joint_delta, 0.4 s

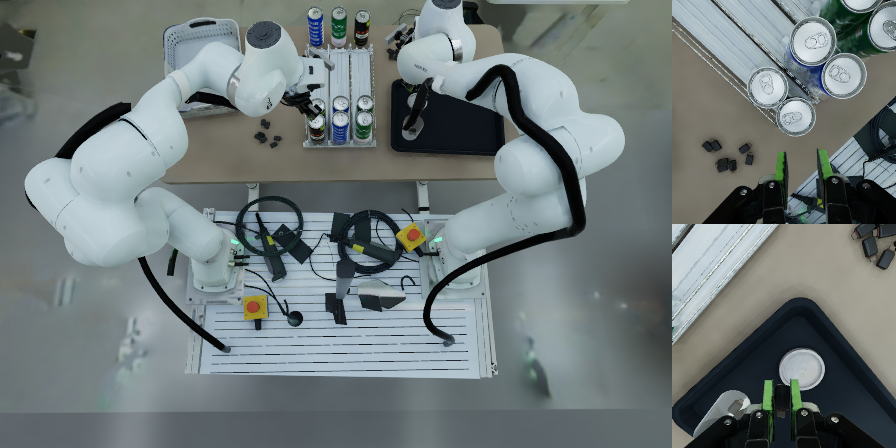R joints 20 -7 -2 -132 0 127 -25, 473 -246 111, 2 3 -100, 71 -71 0, 14. L joints -35 -26 -8 -137 -9 122 3, 322 81 206, 9 -16 -98, -68 -73 6, 31. Camera -242 6 1151, 24 0 -97, -1 -100 0

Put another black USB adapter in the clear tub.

R506403518421494471555486 L505447537411508520579499
